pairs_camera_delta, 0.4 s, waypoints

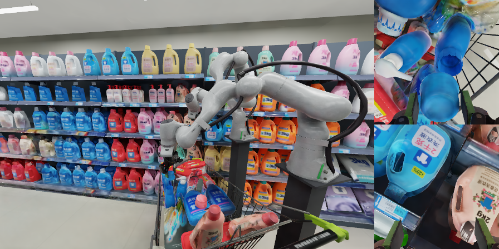R 117 -58 1200, 30 37 88, -87 48 10, 86. L -102 306 806, 2 95 32, -72 23 -66, 54. Camera 1394, 0 -97 -23

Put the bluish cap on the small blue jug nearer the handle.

R: position x=-38 y=-17 z=-4 rotation rx=+5.2 ry=-14.0 rz=+5.6 grip=+1 | L: position x=-16 y=+14 z=-1 rotation rx=-4.9 ry=-3.5 rz=+0.8 grip=-41
